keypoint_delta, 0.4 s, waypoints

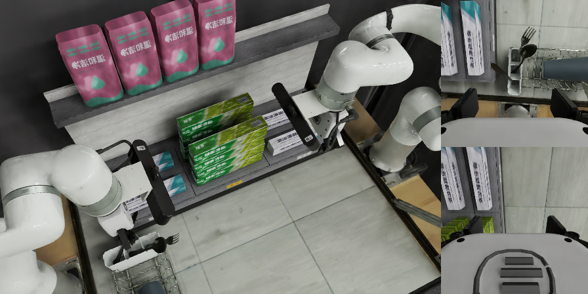R 245 781 504, -3 100 3, 40 4 -92, 89. L -206 764 266, 2 100 6, 44 4 -90, 89. Camera 1070, 1 86 51, 100 -1 0

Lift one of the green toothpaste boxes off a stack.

R351503545471501477479494481
